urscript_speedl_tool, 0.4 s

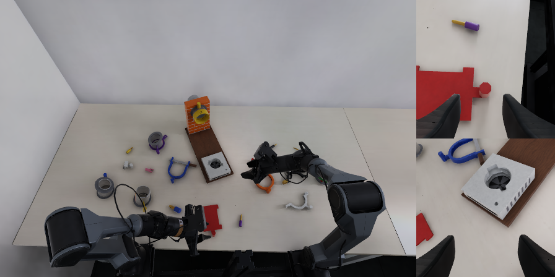R 151 820 418, -73 66 18, 47 30 83, 60. L -11 865 201, 65 75 10, 17 -1 -99, 38. Camera 929, 0 82 57, 100 0 0

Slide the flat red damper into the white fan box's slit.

speedl(in_tool([-0.001, -0.001, -0.001, 0.00, 0.04, 0.00]), a=5) # right
rq_move(98) # right
speedl(in_tool([-0.006, 0.004, -0.002, 0.00, -0.01, 0.01]), a=5) # left
rq_move(157) # left
